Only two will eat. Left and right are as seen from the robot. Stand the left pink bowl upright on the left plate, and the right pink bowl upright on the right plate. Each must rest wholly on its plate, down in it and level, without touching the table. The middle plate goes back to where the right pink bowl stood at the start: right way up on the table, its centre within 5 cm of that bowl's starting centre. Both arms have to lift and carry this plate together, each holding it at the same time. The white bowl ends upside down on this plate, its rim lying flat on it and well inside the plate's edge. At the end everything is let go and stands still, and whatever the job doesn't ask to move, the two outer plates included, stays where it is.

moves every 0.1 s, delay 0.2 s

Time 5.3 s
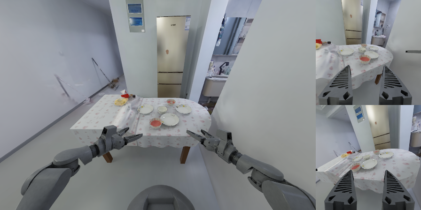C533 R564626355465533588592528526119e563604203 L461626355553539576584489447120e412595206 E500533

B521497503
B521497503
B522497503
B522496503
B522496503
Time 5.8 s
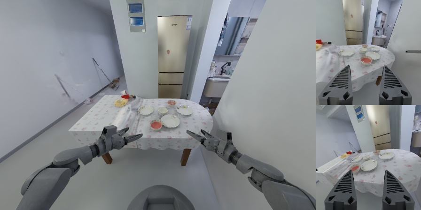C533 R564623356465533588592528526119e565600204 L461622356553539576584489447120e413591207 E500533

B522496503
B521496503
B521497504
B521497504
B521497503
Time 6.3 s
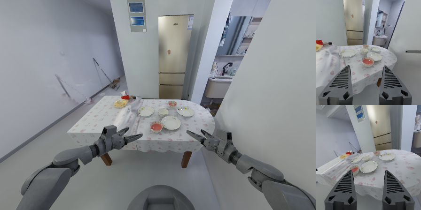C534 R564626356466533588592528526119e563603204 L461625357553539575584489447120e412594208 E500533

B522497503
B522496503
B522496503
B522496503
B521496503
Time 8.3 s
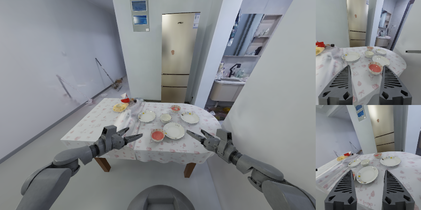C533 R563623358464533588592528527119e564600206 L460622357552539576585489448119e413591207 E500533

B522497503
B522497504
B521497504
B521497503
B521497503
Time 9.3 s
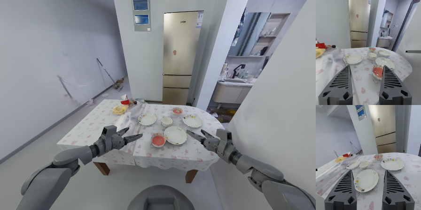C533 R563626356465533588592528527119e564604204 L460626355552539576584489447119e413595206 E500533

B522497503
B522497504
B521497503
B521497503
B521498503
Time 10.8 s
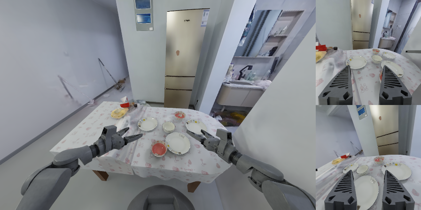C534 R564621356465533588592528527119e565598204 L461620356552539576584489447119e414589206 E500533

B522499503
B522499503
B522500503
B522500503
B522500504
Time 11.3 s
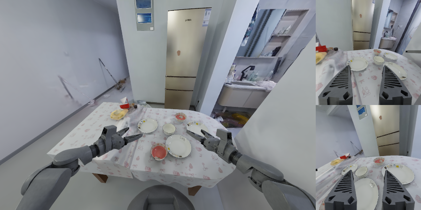C533 R565624358465533588592528527119e565602206 L462624358552539576584489447119e414593208 E500533

B522500504
B522500503
B522500503
B521500503
B521500503
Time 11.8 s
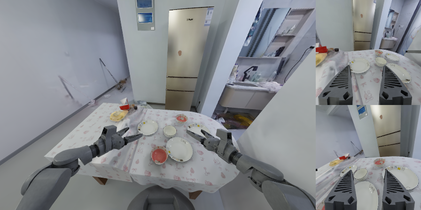C534 R562627357465533588592528527119e563604205 L459627356552539576584489447119e412595207 E500533

B521500503
B522501503
B522501503
B522501503
B522500503
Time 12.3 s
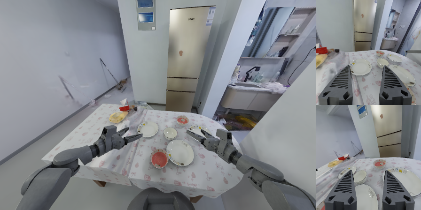C533 R568625362465533588592528527119e569603210 L465625361552539576584489448119e418594211 E500533

B522500504
B522500504
B522500503
B522500503
B522500503
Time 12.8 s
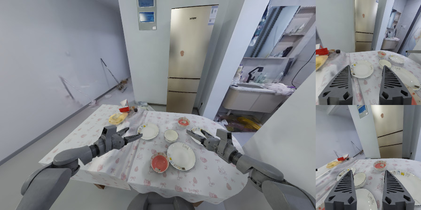C533 R560625359465533588592528526119e560602207 L457624359553539576584489447119e409593210 E500533

B522500503
B517501502
B512501501
B507502501
hold
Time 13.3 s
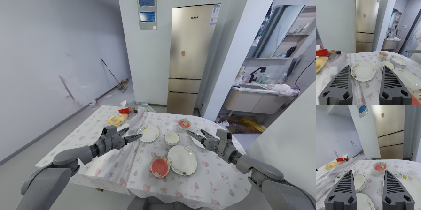C533 R565625353466533588593528525119e563603201 L461625354554539575583489446119e412594205 E500533

hold
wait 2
L508501500499502500500e498501505
L530501501498508499500e493504518
L557503499497516499500e487506537
L573505494495522500500e481505553
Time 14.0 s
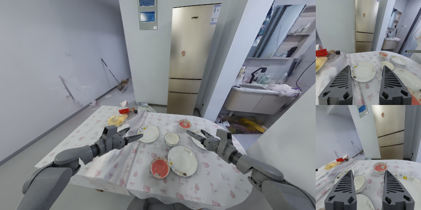C533 R564625352466533588593528525119e563603201 L465625353556539573582488444119e410594208 E500533

L575511486492526503500e478500566
L566519477490528507500e476492573
L545528470489527511500e476483574
L518535468487523515500e477474569
L492538471486518518500e479467562
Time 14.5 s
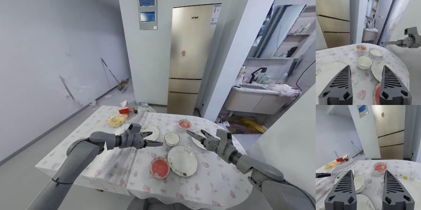C533 R565625352466533588593528525119e563603201 L502634342579551536551479416119e402593235 E500533

L472536478487513519500e481465552
L461529485489509517500e485466540
L462519492492505514500e489472528
L473510498495501509500e493482516
L487503502498500504500e497492506
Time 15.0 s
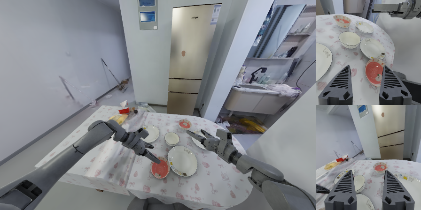C533 R565625352466533588593528525119e563603201 L496653326566575499534470411119e393580261 E500533

L496500501
hold
hold
hold
R505504504500502500500e498502504
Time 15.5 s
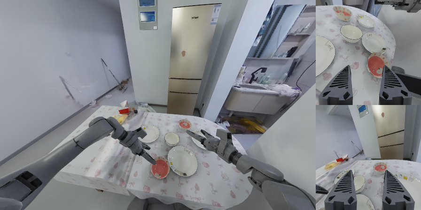C533 R565625352466533588593528525119e562603202 L491654326561579496534469411119e392576265 E500533

R517513517498507500500e493507515
R533524532495514501500e487513532
R541534543492518503500e481516548
R539540549490520505500e476516561
R530541551488520505500e473511569
R516538550487518505500e472505573
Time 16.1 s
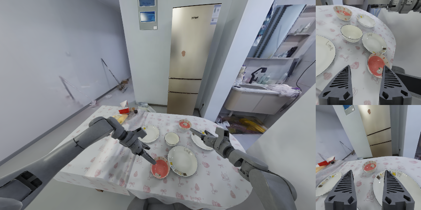C533 R581640367488542590595532498119e556607218 L491654326561579496535469412119e392576265 E500533

R501531547487514505500e472497572
R488522542487510504500e474491567
R481513536489507502500e478487558
R480504528492504501500e483487544
R485500517495501501500e490491527
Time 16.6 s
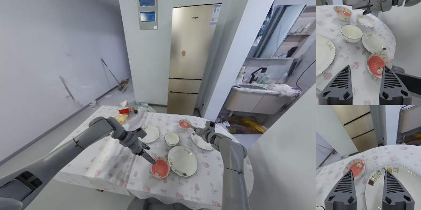C533 R584656387506562578589532467119e544608247 L491654326561579496535469412119e392576265 E500533

R492499507e496495513
R497500502
R498501500
hold
R499502500
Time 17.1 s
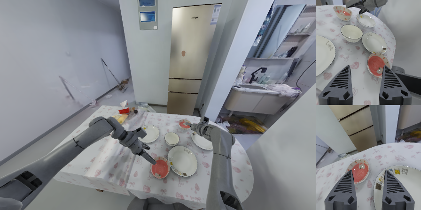C533 R580656391507565575588531465119e541605256 L491654326561579496535469412119e392576265 E500533

hold
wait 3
R500503504500500500460 L504505500500500500460
R501506508500500500460 L507509500501500500460
R503506511500501500460 L509509502501500499460
R504505511500501499461 L510510501500500499462
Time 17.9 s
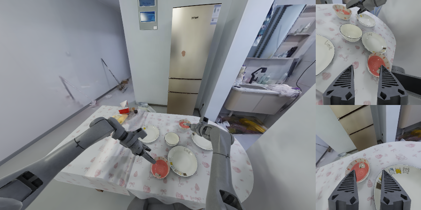C533 R579658392506566575588531465087e541605257 L492656326561579496535469412087e393576266 E500533

R505505511501501499471e514503503 L510511502501500500472
R505505511501501499494e517504502 L510509503501500500494e503502504
R506507510 L510509503e503501504
R504507511 L509508504
R502505512 L511508503
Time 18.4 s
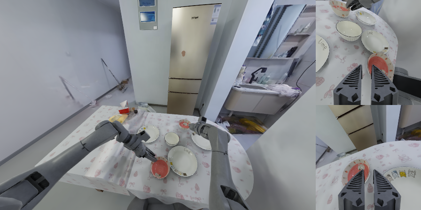C533 R580662397507566574588531464034e545605259 L496662326561579496535469412036e395579267 E500533

R501504512 L510508503
R501503510 L508506503
R502501508e510501504 L506505503
R502499505500500500465e509502502 L504502503501499499465
R504498503500500500465 L502500502501499499465
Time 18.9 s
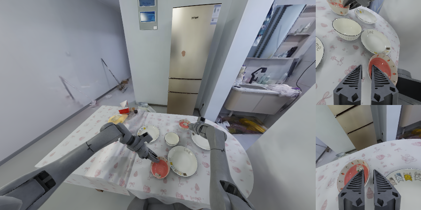C533 R580665401507566574588531464034e547605262 L500666326561579496535469412036e398581268 E500533

R501498502501500500485 L502500501501500499485
R500500501500500500493 L502500500501500500494
R500500500500500500493 L502500500500500500494
R500500500500500500493 L501500500500500500494
R500494500 L501496500
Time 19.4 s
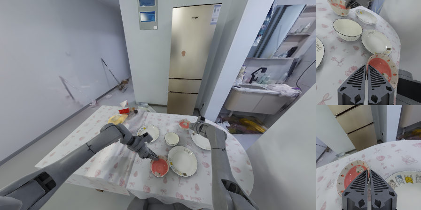C533 R581665402507566574588531464007e549605263 L500666327561579497535469412007e398582268 E500533

R499488500 L501492500
R499484501 L501488500
R499483502 L502486500e495492504
R501483502 L502487500e495491504
R500483502 L500488502
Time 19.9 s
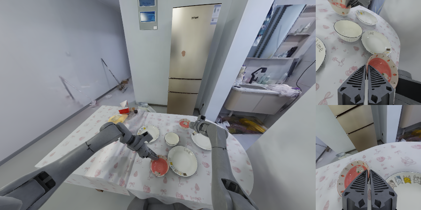C533 R581661401507567574588530464007e549605263 L500664327561579497535469412007e397581268 E500533

R500483502e505501501 L501487501
R500483501e507501501 L502487500
R503483501 L502487500
R501483502 L502487499
R500482502 L502487499
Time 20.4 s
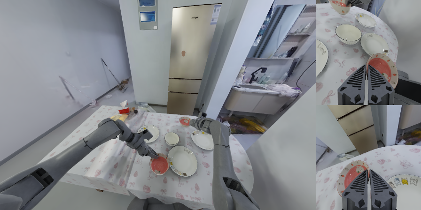C533 R581654401507567574588530464007e550604265 L500659327561579497536470412007e396579269 E500533

R500482502 L502487499
R500488502e504500501 L502490499e496492504
R500494502e505502499 L502495499e496493503
R502498501 L500498502
L502497501
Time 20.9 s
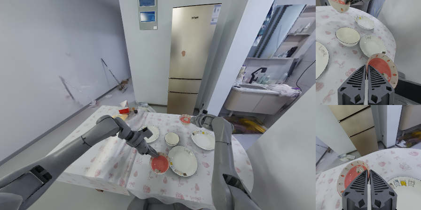C533 R581648402507567574588531464007e550604267 L500654326561579497536469412007e395577270 E500533

L503497500
L503498500
L502498499
L502498500
hold
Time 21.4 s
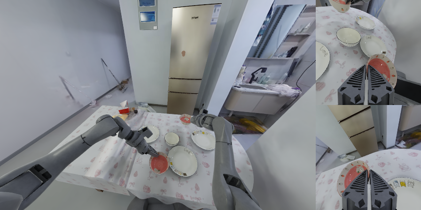C533 R581648402507567574588530464007e550604267 L500654327561579497535469412006e395576271 E500533

hold
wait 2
L498500507500499500495e500500501
L492501526501495500495e502500504
L482501551502489500495e505500509
L473500573502484501495e508500514
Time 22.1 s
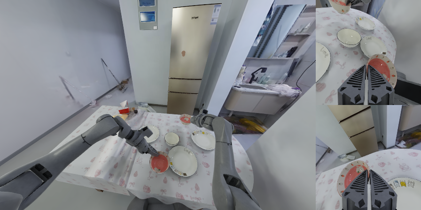C533 R581648402507566574588531464007e550604267 L500654329562579498536469412006e395576272 E500533

L467499582502481500495e511499518
L462497586501479499495e512498520
L461496581500479498495e513497522
L462496573499480498495e514496522
L465497561498482498495e513495521
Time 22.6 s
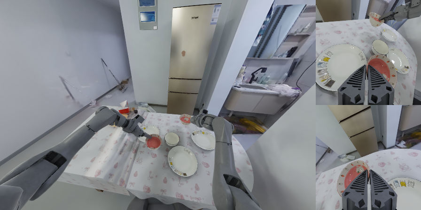C533 R581648402507566574588531464007e550604267 L485653366560578518561471427006e399576279 E500533

L471498548498485498495e512495518
L478499534498489498495e509496514
L488500519499493499495e506497509
L496500508e502498504
L499500502
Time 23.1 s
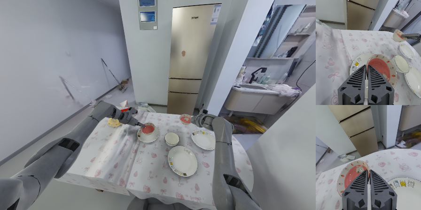C533 R581648402507566574588531464007e550604267 L470653391556577531577466446006e405574287 E500533

L498501500
L498501500
hold
R505502492500501501493e499502494
R519506472500505502493e497507480
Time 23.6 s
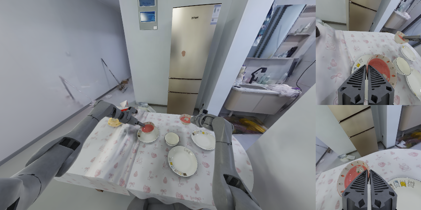C533 R581648402507566574588531464007e550604265 L470652392555577532578466447006e405573288 E500533

R537512446499509503493e495511464
R548518424497512502493e493512452
R551517415496513500493e492509448
R544512421496510499493e492506454
R529508444497506499493e495502469
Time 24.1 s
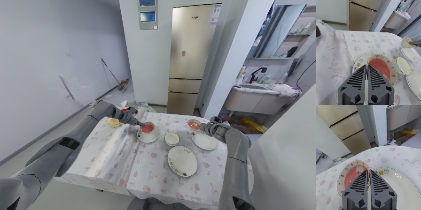C533 R598651380516567573581533452007e549607253 L469652392555577532578466447006e405573287 E500533

R508504475e497501486
R499502494
R498501499
R499501499
R499501499
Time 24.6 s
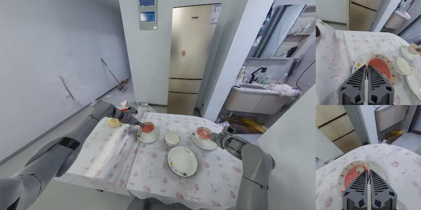C533 R608653362523569569577530444007e547609241 L469652392555577532578466447006e405573287 E500533

R499501499
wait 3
R501504500 L501506500
R502508500 L501511501
R505511499 L501514501
R505512498e516504485 L500514501
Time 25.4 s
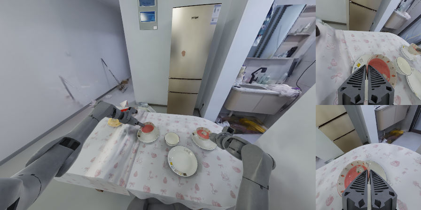C533 R608654362522569569578531445007e548609240 L470654392555577532578466447006e405574288 E500533

R505512498e518504483 L500515501500500501495
R508514497 L500515501e503498504
R506513498 L499514501500500501495e502498504
R504512499 L496511504
R505510498e510501490 L498510504
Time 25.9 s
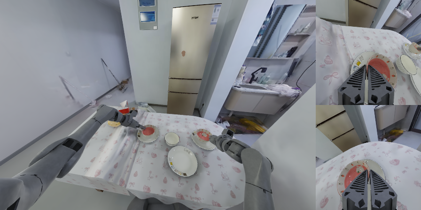C533 R609659361522569569578531445007e553610236 L471661392555577531578466447006e407574288 E500533

R505508498e510501491 L499508503500500502495
R504505498499501499530 L499504502500500502531
R502503499500501499530 L497504501500500501531
R501501500500501500522 L497504500500500501522
R502502498 L498502501
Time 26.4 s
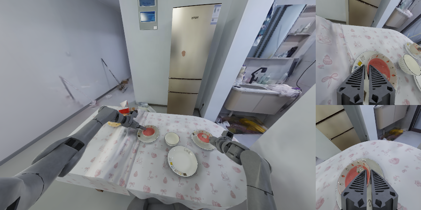C533 R610662361522569569577531445032e555610233 L471665393555577532578466447033e408574289 E500533

R502502498 L498501501
R501502499 L498500501
hold
R499497495 L496496499
R498492492 L493491497
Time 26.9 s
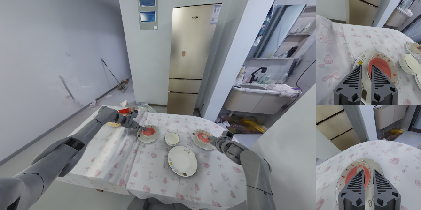C533 R610662361523569569577531444035e555610233 L470665393554578532578467447036e407574289 E500533

R497490489 L492489495
R497491488e504500487 L494490493
R497491489e506500486 L495490493
R499490490 L495490493
R498488491 L495489494
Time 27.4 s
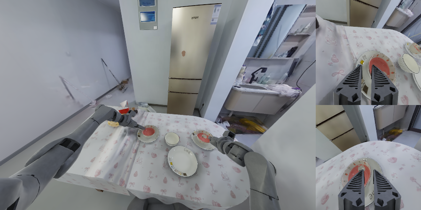C533 R609658357522569569577531444035e555610231 L467661392554578532578468447036e405573287 E500533

R498488491 L496488495
R499488493e506500494 L497488495
R499487495e509500495 L498487495
R502485496 L499487496499500500540e492490499
R502485498 L500487497499500500540e493489501
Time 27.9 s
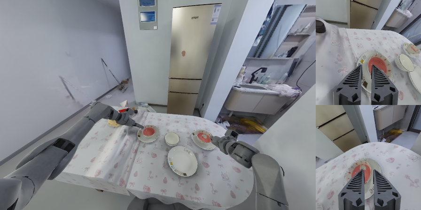C533 R607652354522569569577531444035e555610229 L464655390554578532579468447036e402572286 E500533

R500490501 L496490502501500500540
R500495501e504500498 L499496501500500500540
Re504500496 L501498500500500500537
L502499499500500499519
L501500499500500499506
